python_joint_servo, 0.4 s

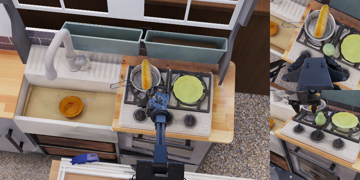R joints 3 -12 44 14 38 -32, 264 41 93, 33 15 -93, 43 -90 0, 46. Camera -210 29 1257, 40 5 -92, 13 -99 0
arm.servo_j([0.056, -0.204, 0.761, 0.251, 0.667, -0.559])
arm.gripper.move(0.046)

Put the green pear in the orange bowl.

arm.servo_j([-0.066, -0.181, 0.718, 0.320, 0.687, -0.709])
